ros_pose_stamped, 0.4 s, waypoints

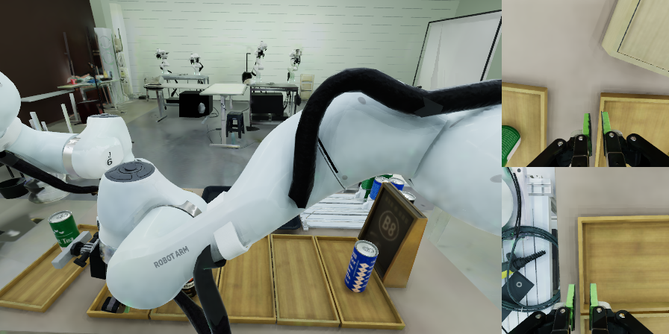R 233 250 59, 2 23 -97, 100 -2 1, 17. L 488 358 59, 0 0 -100, 10 -100 0, 16. Camera -85 -19 558, 90 1 -44, 2 -100 2
right_pose: {position: {x: 0.2334, y: 0.2502, z: 0.0586}, orientation: {x: -0.710, y: -0.694, z: -0.088, w: 0.078}}
right_gripper: {position: 0.0165}
left_pose: {position: {x: 0.4877, y: 0.3578, z: 0.0586}, orientation: {x: -0.999, y: -0.050, z: -0.002, w: 0.001}}
left_gripper: {position: 0.0165}

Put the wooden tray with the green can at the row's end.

right_pose: {position: {x: 0.2352, y: 0.3269, z: 0.0617}, orientation: {x: -0.709, y: -0.680, z: -0.140, w: 0.126}}
right_gripper: {position: 0.0162}
left_pose: {position: {x: 0.5205, y: 0.4185, z: 0.0619}, orientation: {x: -0.963, y: -0.268, z: 0.000, w: -0.001}}
left_gripper: {position: 0.0161}
